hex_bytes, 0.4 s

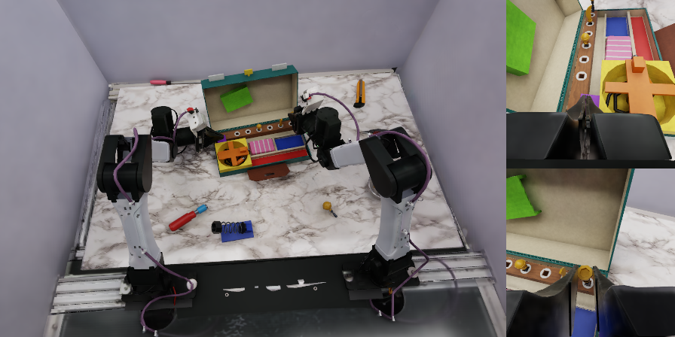R 124 798 643, -44 16 88, 89 0 45, 19. L -125 830 579, 94 15 30, 30 8 -95, 0. Camera 890, -1 88 48, 100 2 0

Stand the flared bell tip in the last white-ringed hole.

76A80381C8007F7801FFF800800800800800800FFF
